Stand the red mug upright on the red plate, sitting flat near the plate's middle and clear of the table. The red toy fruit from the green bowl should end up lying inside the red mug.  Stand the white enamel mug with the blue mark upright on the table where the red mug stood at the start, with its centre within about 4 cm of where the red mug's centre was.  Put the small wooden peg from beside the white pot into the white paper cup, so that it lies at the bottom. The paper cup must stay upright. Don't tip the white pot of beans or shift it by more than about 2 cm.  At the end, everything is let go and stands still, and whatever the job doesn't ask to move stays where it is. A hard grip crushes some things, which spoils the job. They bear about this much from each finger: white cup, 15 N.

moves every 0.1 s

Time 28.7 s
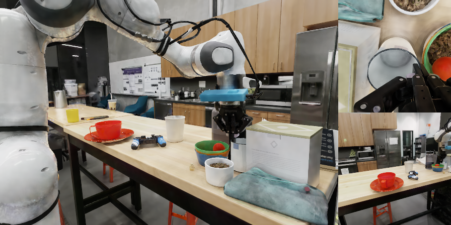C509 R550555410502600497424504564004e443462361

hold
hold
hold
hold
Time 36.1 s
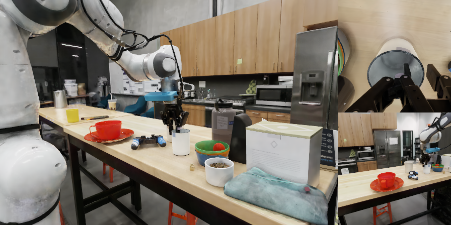C509 R503557451502600497423503564031e429459361

R500495500
R499497499
hold
hold
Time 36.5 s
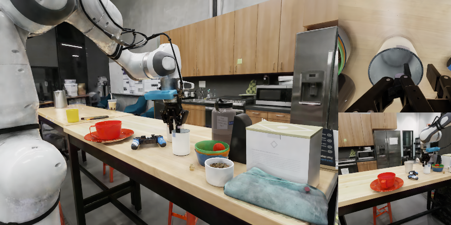C509 R503556451503600498423503564031e429459361

hold
hold
hold
hold
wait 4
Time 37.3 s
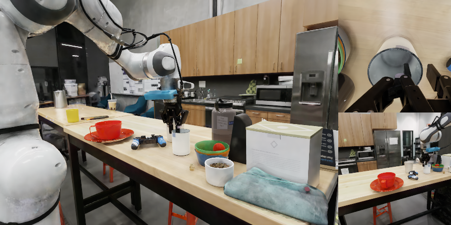C509 R503556451502600498423503563031e429459361

hold
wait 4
R501488500
R500477501
R501463500501502500500
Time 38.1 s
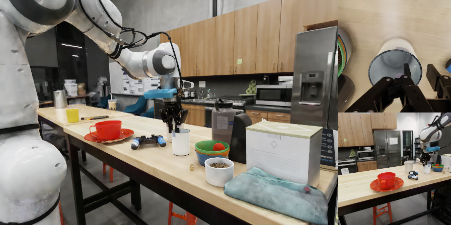C509 R502554450502600497423503563031e428459360

R502454500501503500500
R504453492502506500500
R505456485502508500500
R508470475502509500500
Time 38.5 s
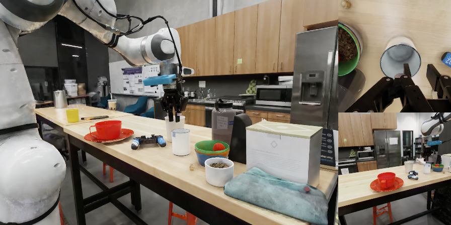C509 R503541447503600498425504566031e426458356

R510482467502510500500
R511495462502510501500
R510504459502510501500
R508511459502509501500
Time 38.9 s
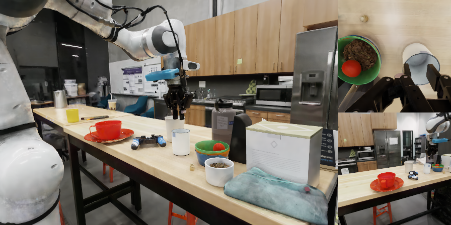C509 R508539436502600498431503572031e423458352

R507514460503508500500
R508516462503507499500
R510518463504506498500
R512520464504506497500
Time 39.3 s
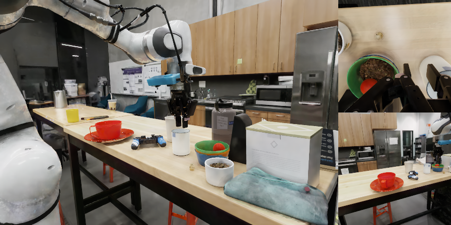C509 R510543423500600497437502577031e420458347

R512521465504505497500
R509515476504503497500
R508514480504503497500
R508512483504502497500
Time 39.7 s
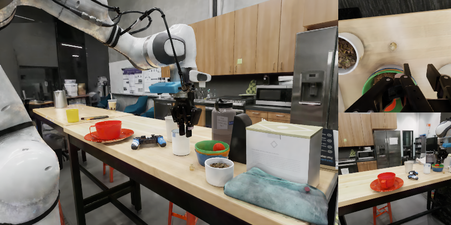C509 R512549414500600498440501580031e417458344

R509512483503502497500
R508510487503502497500
R508508489503502497500
R508507492503501497500
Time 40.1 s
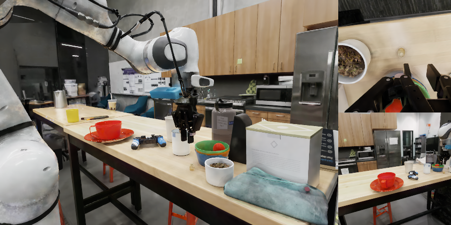C509 R513552410500600499442501581031e417458343

R508506493503501497500
R508505493503501497500
R508505493503501497500
R508505493503501497500
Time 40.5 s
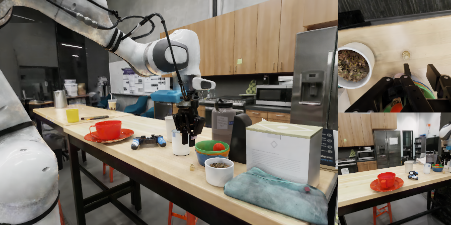C509 R513554407500600499443501582031e416458343

R507505493503501497500
R507503496503501497500
R506501498503500496500
R506499500503500496500
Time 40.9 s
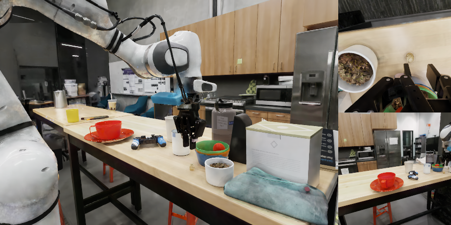C509 R514556406500600499443501582031e416458342

R506499501503500497500
R505498501503500497500
R506499501503500497500
R504499501502500498500
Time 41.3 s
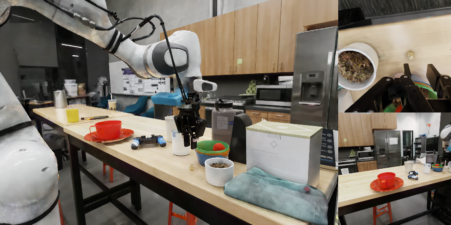C509 R515555406502600501443501582031e416458342

R502499500
hold
hold
hold
